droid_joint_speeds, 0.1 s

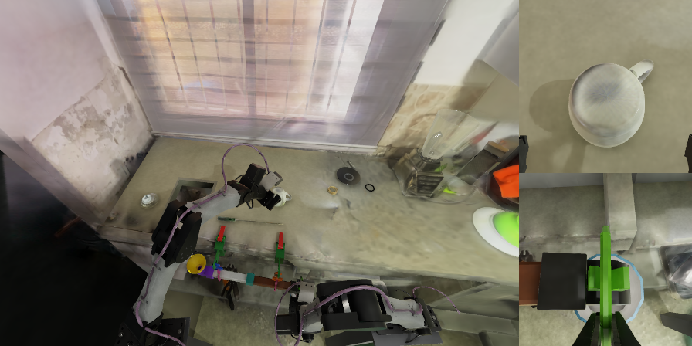R joints 89 141 59 -16 40 104, 114 -110 -128, 64 -13 -76, -21 -98 -1, 5. L joints -38 134 105 -18 11 11, 461 -7 94, 42 -56 -71, -80 -59 0, 89. Camera -79 64 875, 64 -3 -77, -4 -100 0

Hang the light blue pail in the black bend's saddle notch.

[0.00, 0.08, 0.01, 0.06, 0.00, 0.00, 1.00, 0.00, 0.00, 0.00, 0.00, 0.00, 0.00, 0.00]
